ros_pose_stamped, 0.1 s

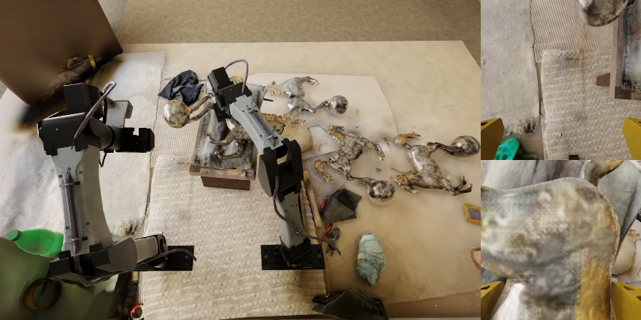R 487 -33 321, 54 -9 -84, 20 -95 23, 82. L 275 259 453, 48 -1 -88, -2 -100 0, 94. Camera -92 -49 1026, 47 0 -88, -1 -100 -1
right_pose: {position: {x: 0.4868, y: -0.0326, z: 0.3211}, orientation: {x: 0.950, y: 0.129, z: 0.271, w: 0.085}}
right_gripper: {position: 0.0822}
left_pose: {position: {x: 0.2748, y: 0.2593, z: 0.4526}, orientation: {x: 0.969, y: -0.008, z: 0.246, w: 0.003}}
left_gripper: {position: 0.0938}

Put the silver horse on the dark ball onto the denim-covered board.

right_pose: {position: {x: 0.4824, y: -0.0277, z: 0.2886}, orientation: {x: 0.955, y: 0.144, z: 0.243, w: 0.091}}
right_gripper: {position: 0.0416}
left_pose: {position: {x: 0.2749, y: 0.2595, z: 0.4529}, orientation: {x: 0.969, y: -0.008, z: 0.247, w: 0.003}}
left_gripper: {position: 0.0940}
